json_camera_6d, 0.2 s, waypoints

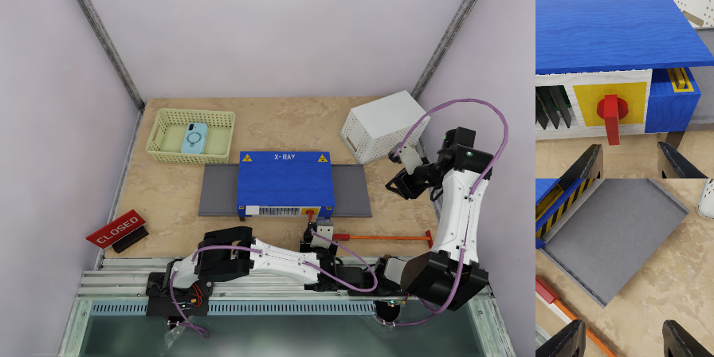R 355 7 820, -31 11 94, 76 -57 32, 43. L 142 145 878, 5 -63 77, 100 5 -3, 30. Camera 949, -1 -50 -87
{"right": {"position": [0.355, 0.007, 0.820], "rotation": [-0.574, -0.814, -0.090, 0.758, -0.570, 0.318], "gripper": 0.043}, "left": {"position": [0.142, 0.145, 0.878], "rotation": [0.016, -0.772, -0.635, 0.998, 0.046, -0.031], "gripper": 0.030}}

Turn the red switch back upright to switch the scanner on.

{"right": {"position": [0.355, 0.007, 0.820], "rotation": [-0.575, -0.813, -0.091, 0.758, -0.570, 0.317], "gripper": 0.044}, "left": {"position": [0.130, 0.155, 0.876], "rotation": [0.052, -0.762, -0.646, 0.999, 0.046, 0.026], "gripper": 0.030}}
